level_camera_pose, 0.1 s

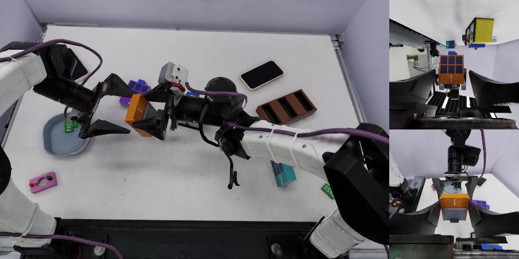R -106 498 293, -99 0 15, 15 0 99, 72. L -144 529 300, 77 63 -12, 15 0 99, 95. Camera 698, 3 90 44, 100 -3 0
R474625323401500515515500599072 L464632325577563488515500599095

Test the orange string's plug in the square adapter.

R473625323401501516516500599031
